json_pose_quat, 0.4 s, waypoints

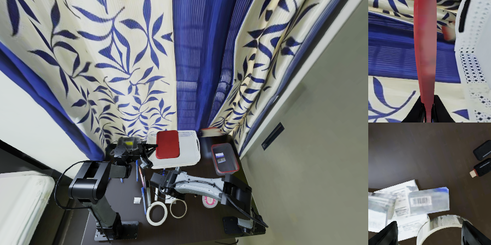R 153 17 68, 12 -5 -99, -33 -94 1, 58. L 376 134 162, 41 -91 -1, -2 0 -100, 9. Camera -47 -14 901, 63 -2 -78, -4 -100 0
{"right": {"position": [0.153, 0.017, 0.068], "rotation": [0.017, 0.983, -0.169, 0.064], "gripper": 0.058}, "left": {"position": [0.376, 0.134, 0.162], "rotation": [0.143, -0.157, 0.693, -0.689], "gripper": 0.009}}

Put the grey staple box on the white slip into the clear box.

{"right": {"position": [0.158, 0.015, 0.022], "rotation": [0.011, 0.991, -0.115, 0.064], "gripper": 0.059}, "left": {"rotation": [0.142, -0.157, 0.694, -0.688], "gripper": 0.000}}
